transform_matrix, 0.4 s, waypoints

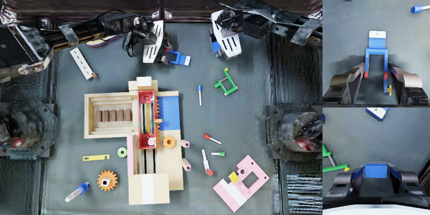R 297 -196 55, -1 -6 -100, 95 31 -3, 40. L 281 -27 13, -11 -49 -87, -98 21 1, 45. Camera 0 1 699, 12 0 -99, 1 -100 0
right matrix: -0.309 0.951 -0.011 0.297 0.950 0.307 -0.060 -0.196 -0.053 -0.029 -0.998 0.055; gripper: 0.040
left matrix: -0.174 -0.979 -0.109 0.281 -0.849 0.205 -0.488 -0.027 0.500 0.008 -0.866 0.013; gripper: 0.045

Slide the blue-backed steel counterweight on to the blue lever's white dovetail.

right matrix: -0.223 0.975 0.007 0.304 0.974 0.223 -0.045 -0.132 -0.046 -0.003 -0.999 0.065; gripper: 0.000
left matrix: -0.175 -0.978 -0.110 0.281 -0.848 0.206 -0.488 -0.027 0.500 0.008 -0.866 0.013; gripper: 0.000
